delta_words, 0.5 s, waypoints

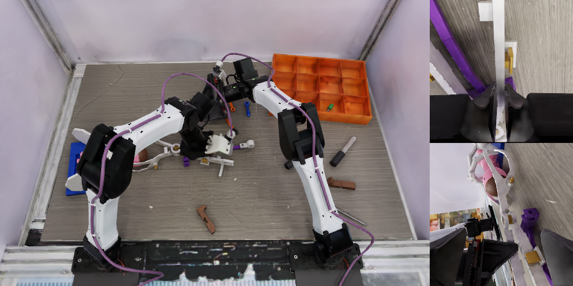R -59 869 611, -95 28 -12, 26 95 14, 88. L -79 913 467, 27 96 -8, -21 -2 -98, 8. Camera 962, -1 87 49, 100 2 0

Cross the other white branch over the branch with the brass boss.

R right 2 away 2 tipaway 0 open 1 L down 7 away 1 tipaway 0 close 8
